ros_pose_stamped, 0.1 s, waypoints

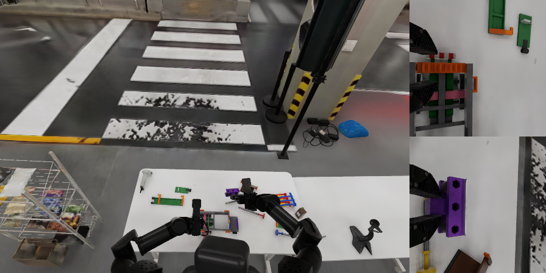R 584 -182 104, 55 26 -79, 20 -96 -18, 26. L 408 77 116, 44 -1 -90, -3 -100 0, 41. Camera -95 78 1398, 69 -4 -72, -2 -100 3
right_pose: {position: {x: 0.5839, y: -0.1817, z: 0.1044}, orientation: {x: -0.945, y: -0.067, z: -0.299, w: 0.118}}
right_gripper: {position: 0.0259}
left_pose: {position: {x: 0.4083, y: 0.0773, z: 0.1163}, orientation: {x: 0.975, y: -0.013, z: 0.223, w: 0.001}}
left_gripper: {position: 0.0409}

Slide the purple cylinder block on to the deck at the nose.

right_pose: {position: {x: 0.5318, y: -0.1781, z: 0.1389}, orientation: {x: -0.960, y: 0.116, z: -0.188, w: 0.174}}
right_gripper: {position: 0.0000}
left_pose: {position: {x: 0.4089, y: 0.0778, z: 0.1161}, orientation: {x: 0.974, y: -0.009, z: 0.225, w: 0.000}}
left_gripper: {position: 0.0410}
